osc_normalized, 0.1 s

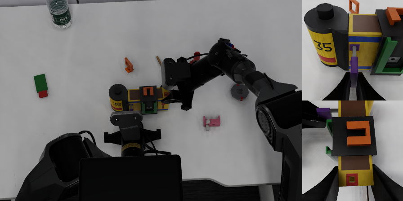R 359 -50 71, 0 61 -79, 100 0 0, 36. L 305 44 35, 86 2 -50, 2 -100 0, 6. Camera -193 17 1144, 45 -2 -89, -5 -100 0

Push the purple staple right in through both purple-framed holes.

[0.000, 0.000, 0.000, 0.000, 0.000, 0.000, 0.53, 0.013, 0.001, 0.001, 0.000, 0.000, 0.000, 1.00]
